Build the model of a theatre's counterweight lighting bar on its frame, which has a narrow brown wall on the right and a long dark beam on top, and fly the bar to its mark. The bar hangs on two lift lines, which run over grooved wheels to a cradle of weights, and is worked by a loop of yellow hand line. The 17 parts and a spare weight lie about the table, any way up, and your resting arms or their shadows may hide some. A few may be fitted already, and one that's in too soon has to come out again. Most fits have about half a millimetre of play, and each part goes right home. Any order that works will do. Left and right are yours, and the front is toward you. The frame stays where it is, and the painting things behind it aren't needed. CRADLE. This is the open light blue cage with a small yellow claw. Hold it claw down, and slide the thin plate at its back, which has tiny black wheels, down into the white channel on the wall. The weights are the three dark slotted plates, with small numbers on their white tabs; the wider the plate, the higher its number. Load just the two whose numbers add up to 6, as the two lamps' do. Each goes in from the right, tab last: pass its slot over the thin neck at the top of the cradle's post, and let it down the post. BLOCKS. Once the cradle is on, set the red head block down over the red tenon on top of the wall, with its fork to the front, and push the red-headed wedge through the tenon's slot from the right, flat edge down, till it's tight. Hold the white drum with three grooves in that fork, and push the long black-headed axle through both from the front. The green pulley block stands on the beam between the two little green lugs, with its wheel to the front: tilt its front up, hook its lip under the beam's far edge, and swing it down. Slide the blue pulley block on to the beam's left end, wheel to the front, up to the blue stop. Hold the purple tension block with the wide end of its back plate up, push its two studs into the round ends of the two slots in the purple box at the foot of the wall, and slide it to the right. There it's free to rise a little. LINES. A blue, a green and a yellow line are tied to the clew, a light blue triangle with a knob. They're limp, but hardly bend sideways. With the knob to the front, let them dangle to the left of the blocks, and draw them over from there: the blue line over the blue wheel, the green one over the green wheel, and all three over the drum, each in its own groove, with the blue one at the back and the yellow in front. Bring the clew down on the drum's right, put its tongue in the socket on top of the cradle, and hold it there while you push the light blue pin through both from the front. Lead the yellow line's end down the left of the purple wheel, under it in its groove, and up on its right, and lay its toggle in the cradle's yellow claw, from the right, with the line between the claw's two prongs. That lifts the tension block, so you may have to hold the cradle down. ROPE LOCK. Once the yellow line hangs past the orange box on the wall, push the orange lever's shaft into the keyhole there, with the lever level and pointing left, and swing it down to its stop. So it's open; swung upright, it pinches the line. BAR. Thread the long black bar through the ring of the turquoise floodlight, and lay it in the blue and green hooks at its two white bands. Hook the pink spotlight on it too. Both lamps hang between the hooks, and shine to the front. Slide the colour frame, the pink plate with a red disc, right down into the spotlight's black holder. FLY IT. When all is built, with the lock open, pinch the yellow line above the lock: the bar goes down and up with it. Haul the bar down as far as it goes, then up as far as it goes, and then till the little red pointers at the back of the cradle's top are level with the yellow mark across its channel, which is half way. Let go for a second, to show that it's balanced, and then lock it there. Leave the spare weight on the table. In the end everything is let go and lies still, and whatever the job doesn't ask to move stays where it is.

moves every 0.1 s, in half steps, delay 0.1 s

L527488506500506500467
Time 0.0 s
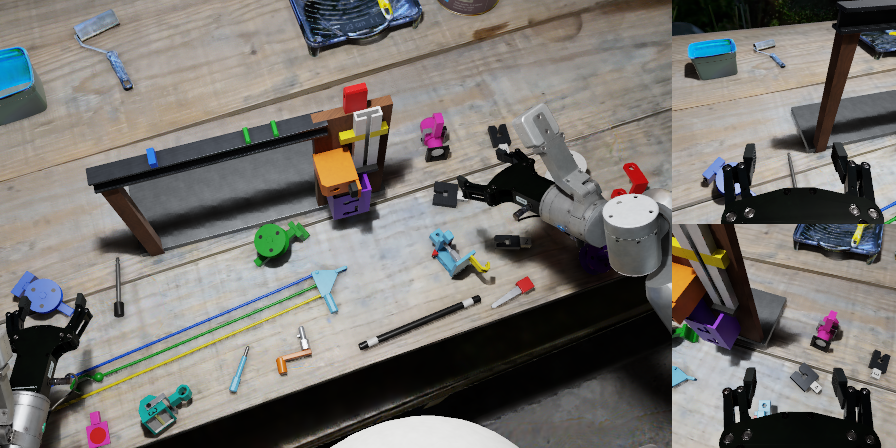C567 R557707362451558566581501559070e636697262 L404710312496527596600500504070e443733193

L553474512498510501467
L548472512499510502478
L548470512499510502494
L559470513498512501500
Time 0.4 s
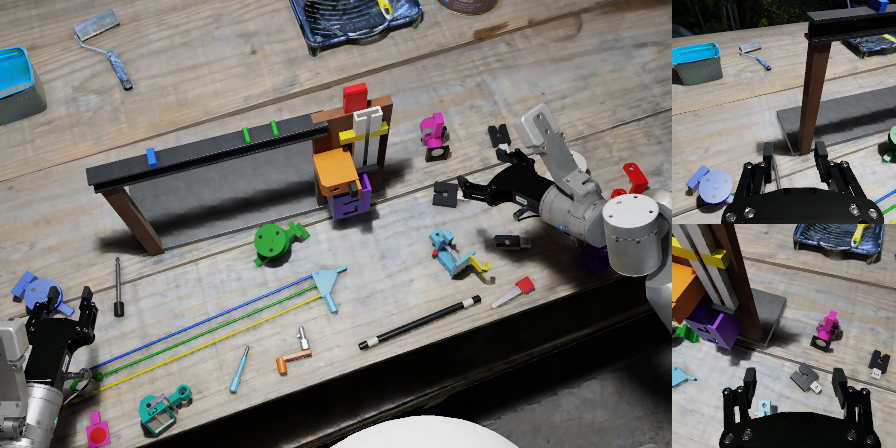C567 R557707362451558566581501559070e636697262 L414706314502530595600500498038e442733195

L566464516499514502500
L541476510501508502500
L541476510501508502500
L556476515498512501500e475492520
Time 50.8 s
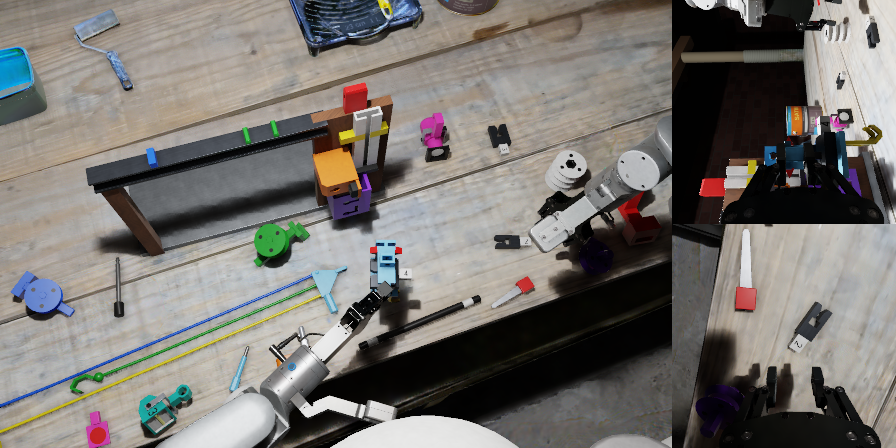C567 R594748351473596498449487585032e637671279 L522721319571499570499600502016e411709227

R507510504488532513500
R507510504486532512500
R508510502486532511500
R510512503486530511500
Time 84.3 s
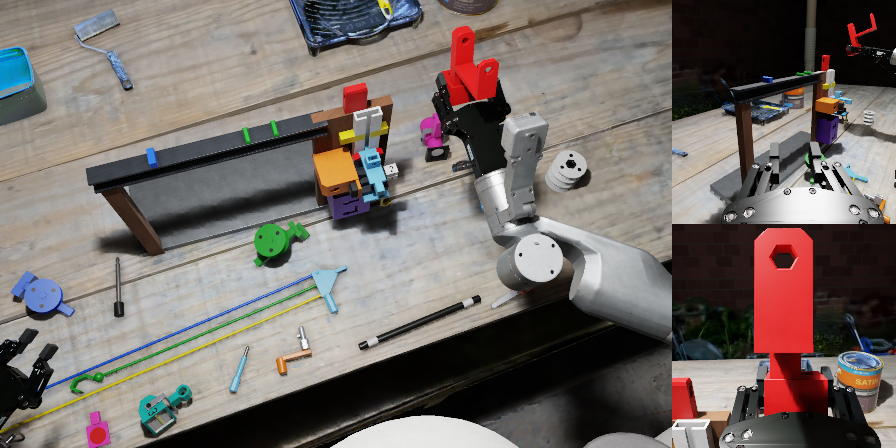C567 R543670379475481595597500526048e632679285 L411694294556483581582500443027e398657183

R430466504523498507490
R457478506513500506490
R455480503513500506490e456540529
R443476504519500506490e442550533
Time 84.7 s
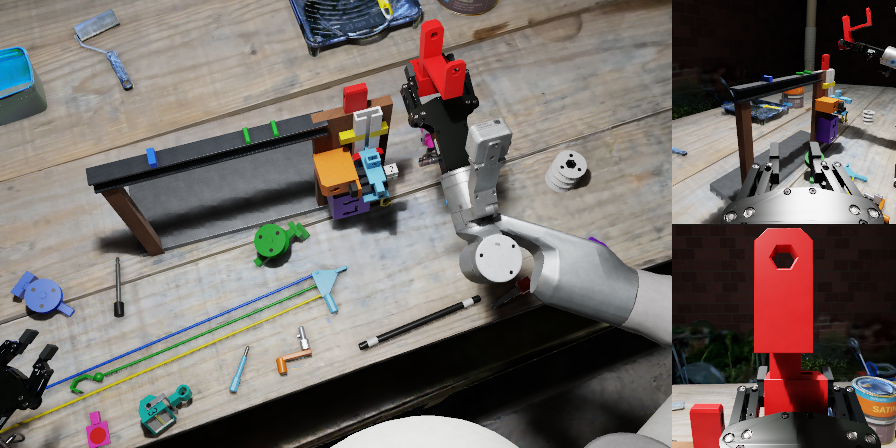C567 R531665379475468591597499526048e623686292 L411693294556483581582500443027e398657183

R429484501519498508490
R455488503513500506490
R458496500509500505490
R456498499511502503490
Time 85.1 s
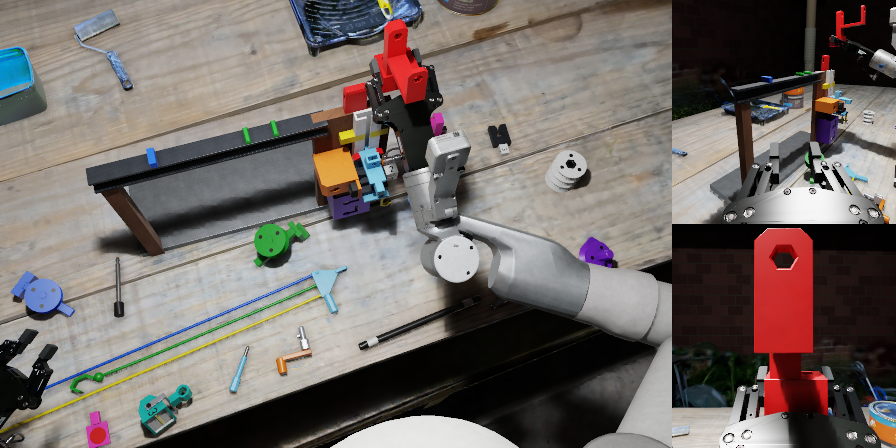C567 R520664379476458587596499527048e613694298 L410693294556483581582500443027e398657183

R453502496510500503490
R463500497507500504490
R473496500507500504490e468528503
R481502501e476528495
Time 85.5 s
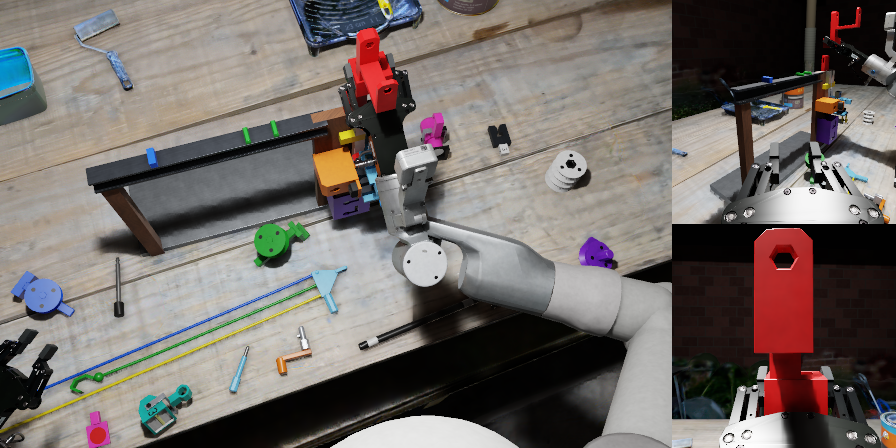C567 R512664378476452584596499527048e606698300 L410693294556483581582500443027e398657183

R491514502
R495512503
R496506501
R496506501
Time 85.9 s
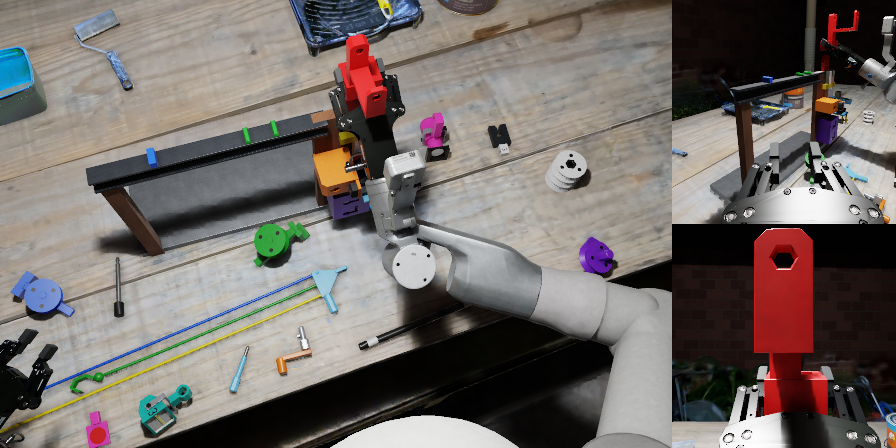C567 R510667378476452584596499527048e603701299 L410693294556483581582500443027e398657183

R496508501504500501490
R496508501e490520491
R497504503e492518491
hold
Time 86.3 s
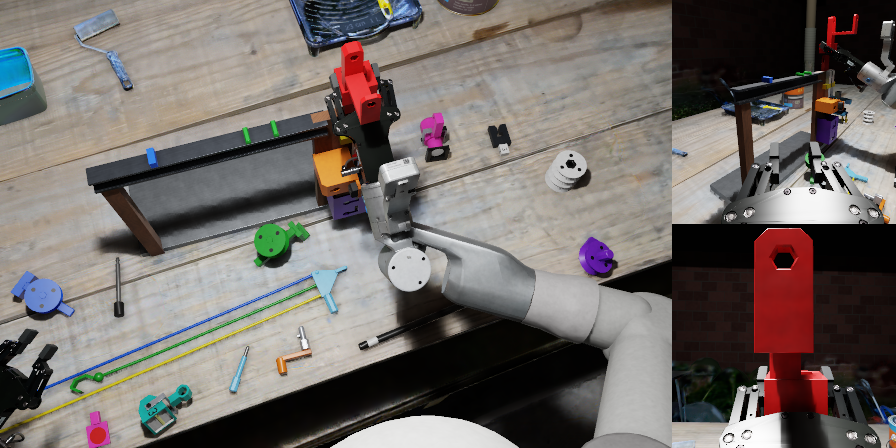C567 R508670377476451584596499527048e601703299 L410693294556483581582500443027e398657183

R503494503
R503494503
R503494503
R502496501
hold
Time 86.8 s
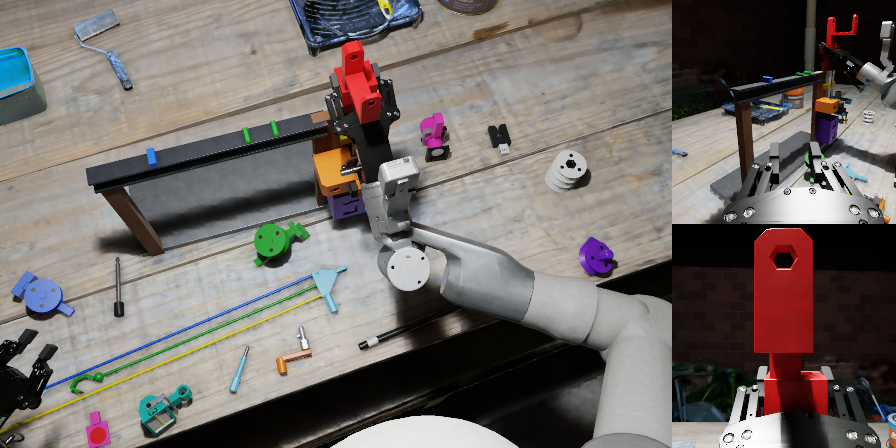C567 R509669378476451584596499527048e601704298 L410693294556483581582500443027e398657183

hold
R504500501499500502490
R506504502
R504506501
R503504503
R503508503498500501490
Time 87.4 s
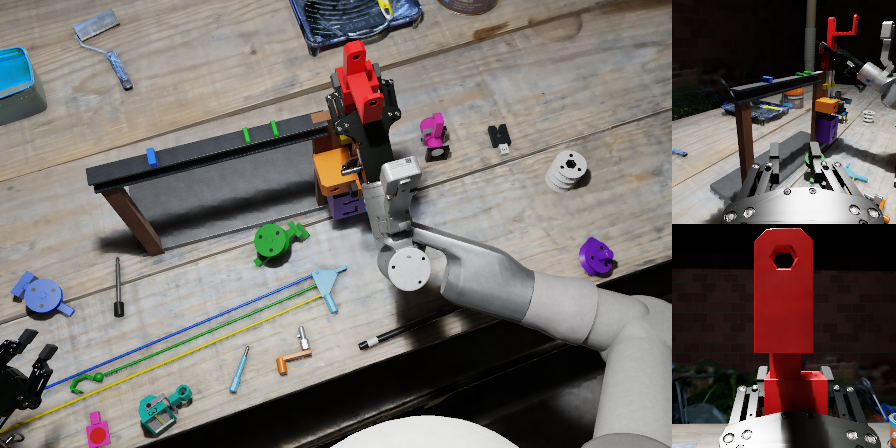C567 R509669378476451584596500527048e601704298 L410693294556483581582500443027e398657183

R504512501
R502514501
R501514502
R501512502e497514491
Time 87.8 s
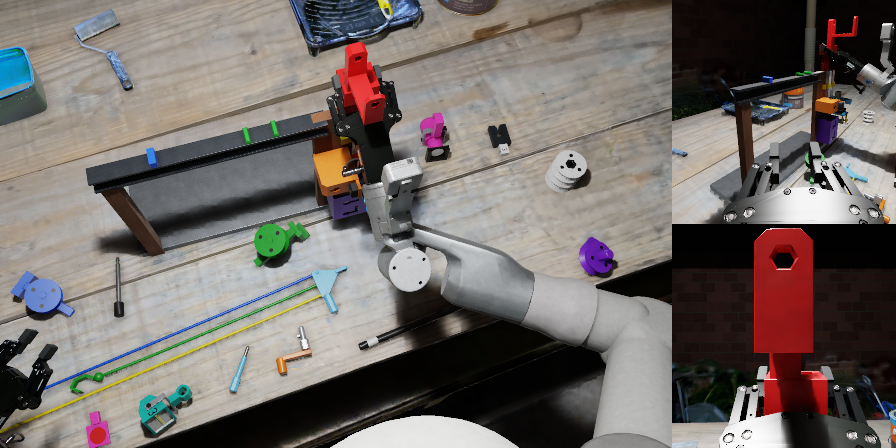C567 R509671378477451584596501527048e601705297 L410693294556483581582500443027e398657183

R500510500e497516489
R500510500
R498508499
R499504498
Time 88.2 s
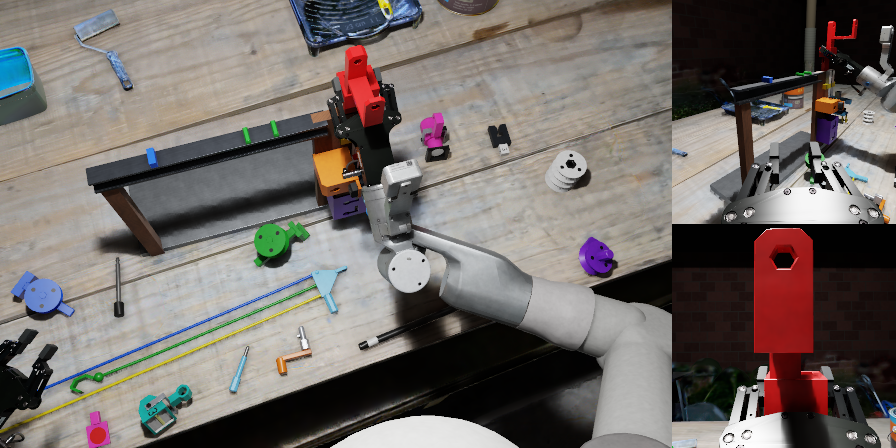C567 R509672378477451584596501527048e601707296 L410693294556483581582500443027e398657183

R501504498
R500506500499500498490
R500508500
R500506500e498508493
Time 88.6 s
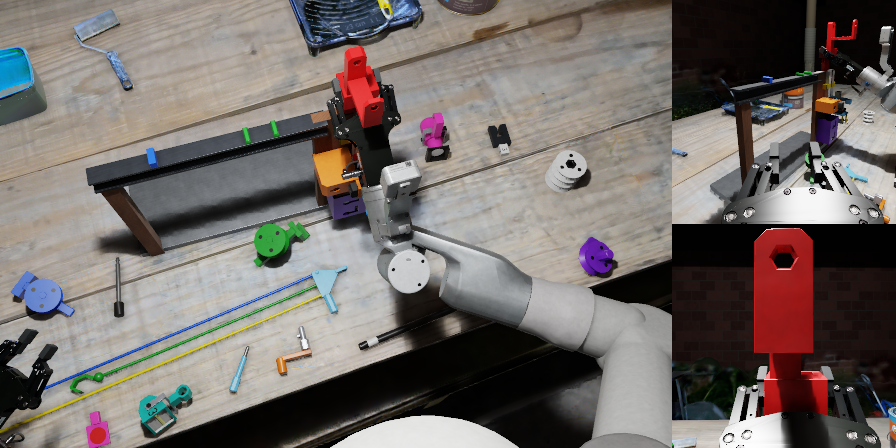C567 R509673378476452584596500527048e601707296 L410693294556483581582500443027e398657183

R502506501e498508493
R502504501
hold
hold
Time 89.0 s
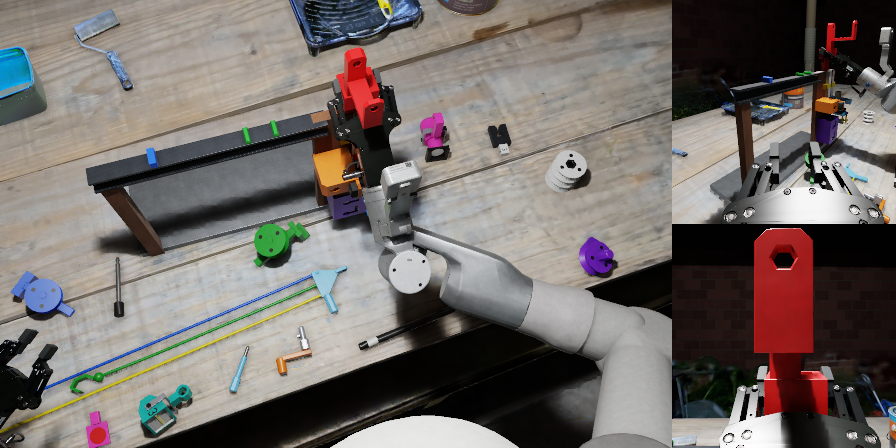C567 R509673378476452584596500527048e601708295 L410693294556483581582500443027e398657183

hold
R500508500
R500516500
R499522502
R499528502
R500528500
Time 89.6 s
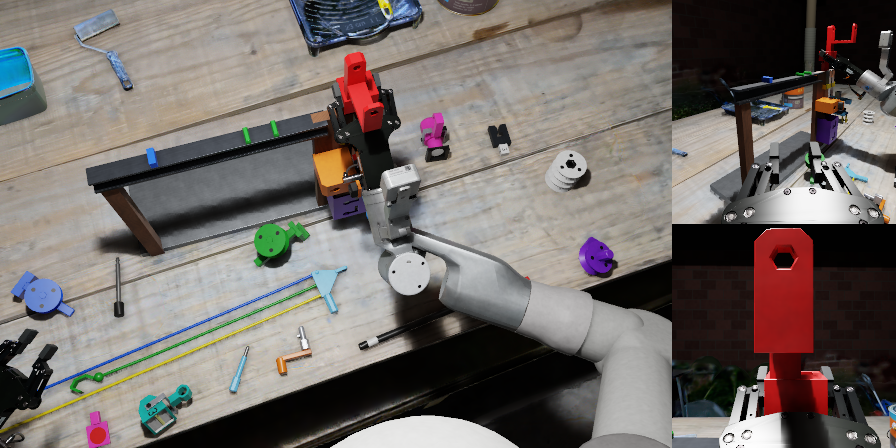C567 R509677378476451584596500528048e600709295 L410693294556483581582500443027e398657183

R500530500
R499526502
R499522502
R502518501e495514490
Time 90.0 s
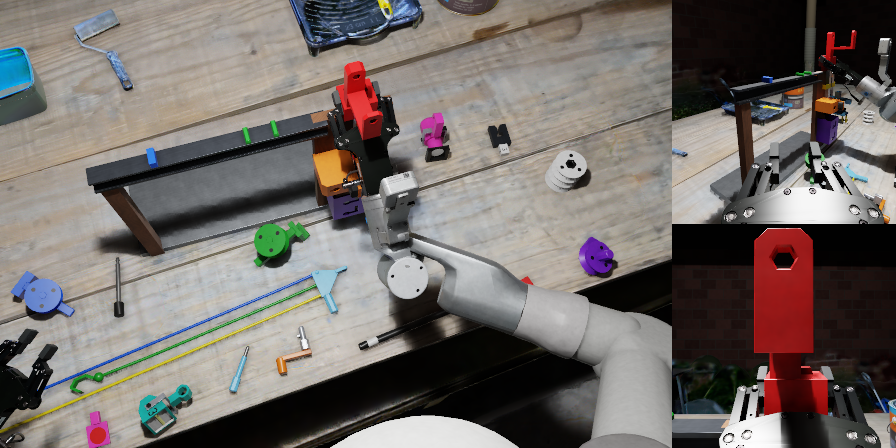C567 R509680378476451584596500528048e600710294 L410693294556483581582500443027e398657183

R502520501e495514488
R499518502
R499522502
R499518502
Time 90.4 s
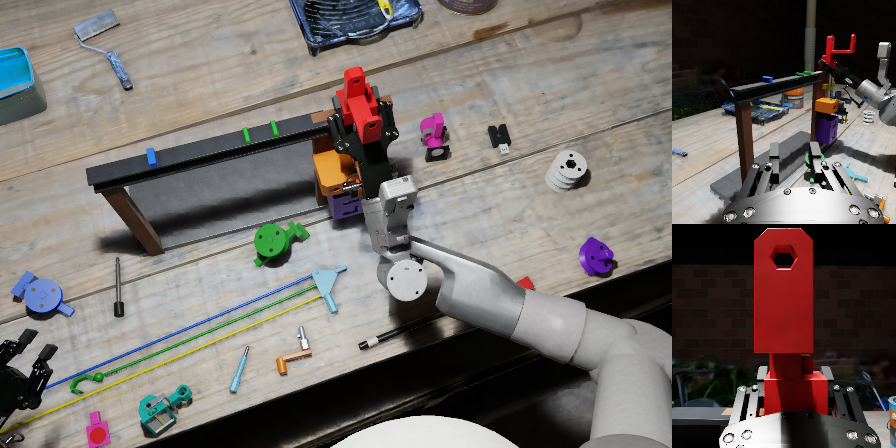C567 R509683378476451584596500528048e599712292 L410693294556483581582500443027e398657183

R501514502
R501510502
R502510501
R502510501
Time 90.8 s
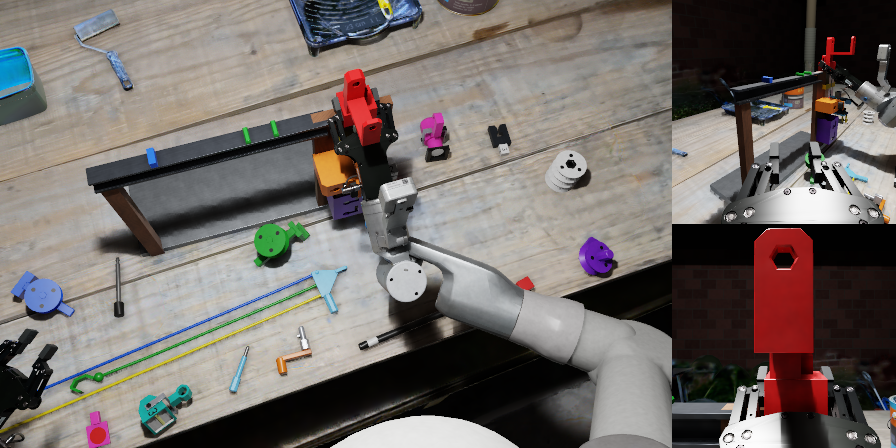C567 R509684378476451584596500528048e599712292 L410693294556483581582500443027e398657183

R501510502
R501510502
R499508502
R499508502
R499508502
R499508502
R499508502
R499508502
R499508502
R499508502498502499514
R499508502498502499512
R500506500498500499510
hold
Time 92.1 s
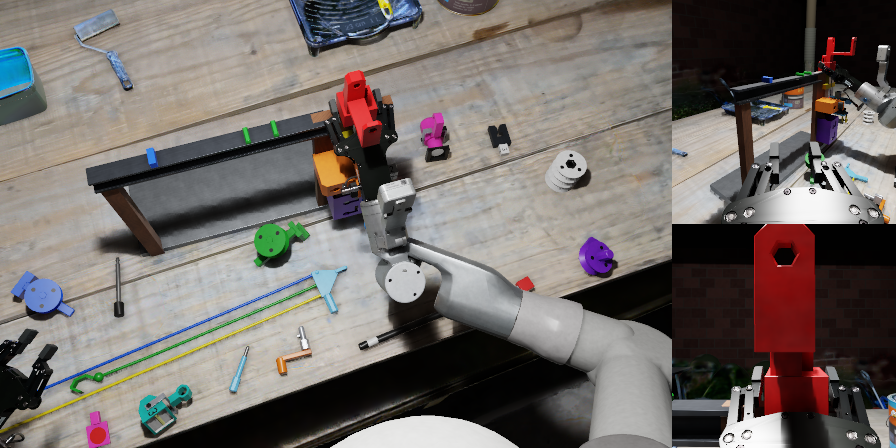C567 R509684378476452584596500527058e599712292 L410693294556483581582500443027e398657183

hold
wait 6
R505512483
R510522466
R519532451499498498500
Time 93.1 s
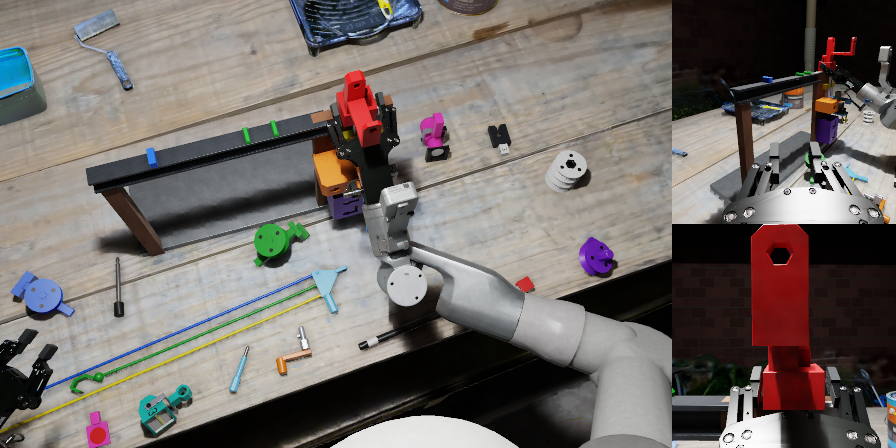C567 R511687375477452585596500527059e601713290 L410693294556483581582500443027e398657183

R525536445497496495500
R519526466
R517514478496492486500e547490475
R525510478493484475500e575464472
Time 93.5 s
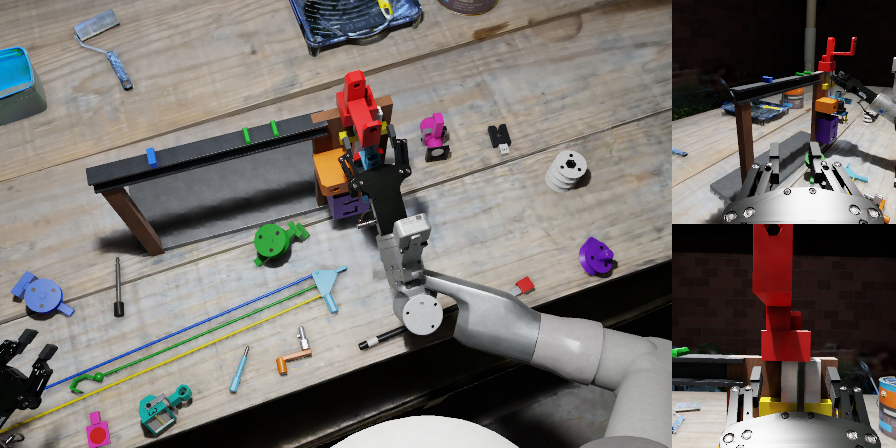C567 R514694368470457585595495531059e611710285 L410693294556483581582500443027e398657183

R539516480490482472500
R543514484492482470500
R543512484492482470482
R542512485490482470482
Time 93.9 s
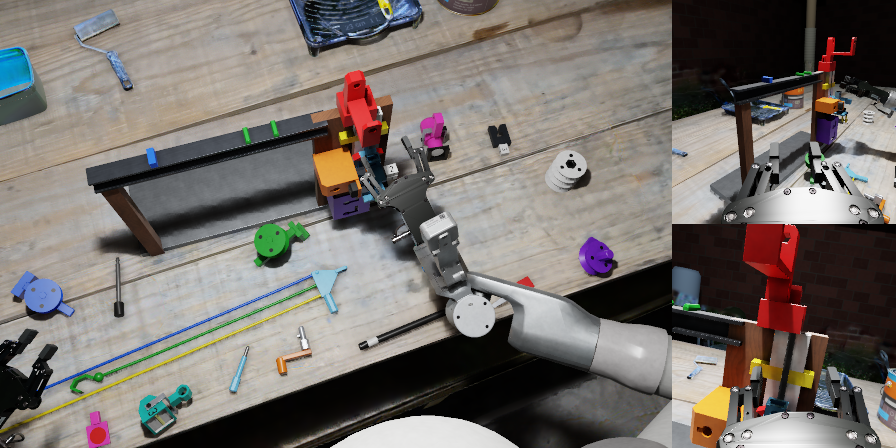C567 R523700364452474584587479544053e626698280 L410693294556483581582500443027e398657183

R540512485492480470488
R540512485492480470500
R540512485492482470500
R538510486492482470500
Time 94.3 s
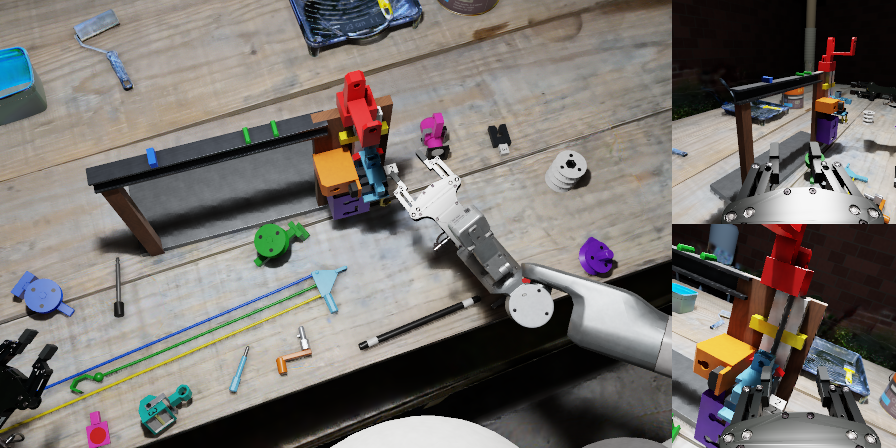C567 R531707361437495577574466558041e637680274 L410693294556483581582500443027e398657183

R538512486492480470500
R539512487493480469500
R541512489493482469500
R540512491492482470500
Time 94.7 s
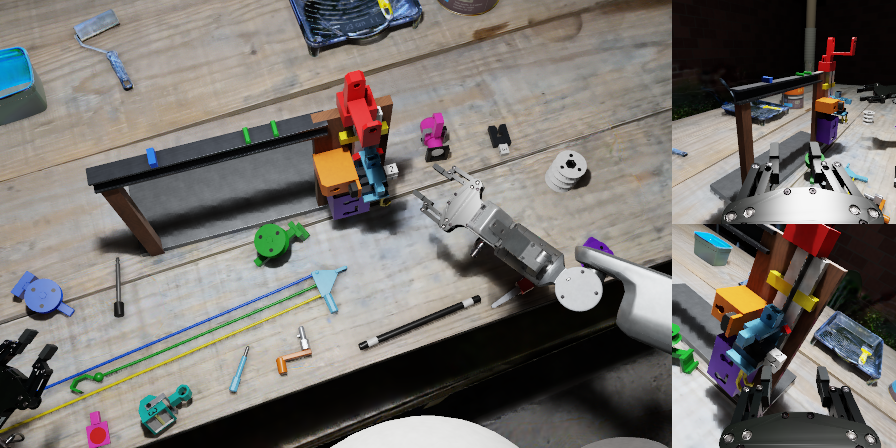C567 R539713358427517567555458572041e642665269 L410693294556483581582500443027e398657183

R540514491492482470500
R540514491492482470500
R541516489492482470500
R542516492492482470500
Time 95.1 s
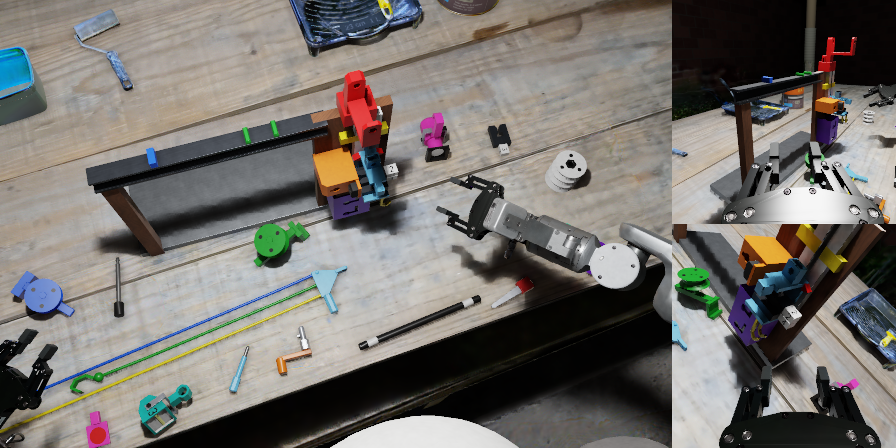C567 R548719354425539554535455582041e643657265 L410693294556483581582500443027e398657183

R540516491492480470500
R540516491492480470500
R540518491492482470500
R540520491492482470500
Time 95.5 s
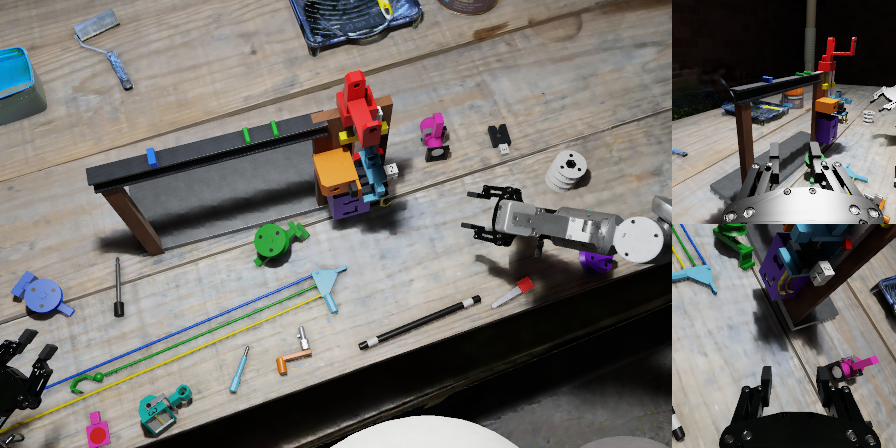C567 R558725351430560539513458590041e643655264 L410693294556483581582500443027e398657183

R539520489492480470500
R536520490492480470500
R536522490490480470500
R535524488490482472500
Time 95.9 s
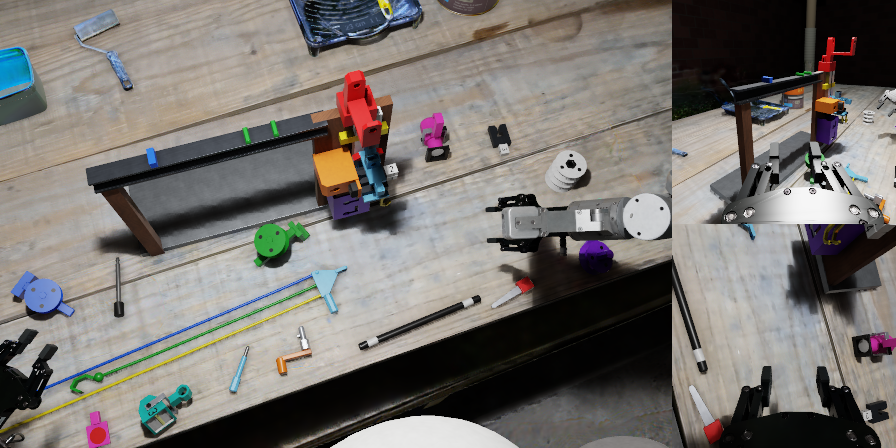C567 R568732347443579523491466594041e643658265 L410693294556483581582500443027e398657183

R535524488491482474500
R536528486492480472500
R538530486492480472500
R534530483490480472500
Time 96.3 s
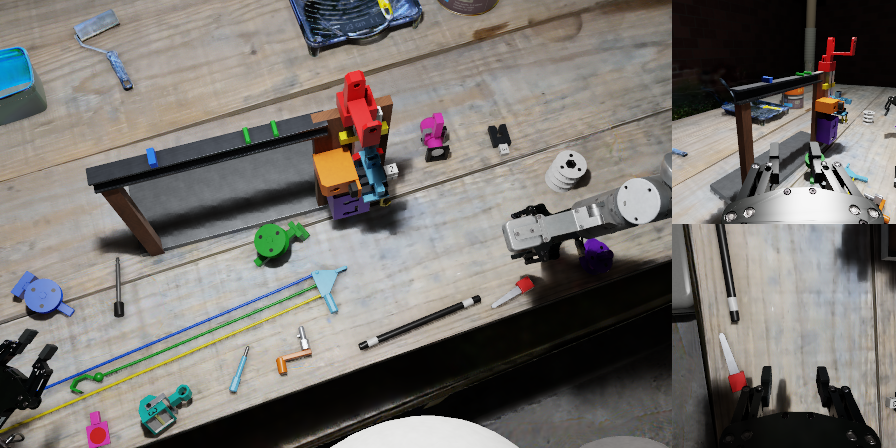C567 R577739342459591508472479594041e642663269 L410693294556483581582500443027e398657183

R534530483491482474500
R525526485494484479500
R522522488494488484500
R514518489497490489500
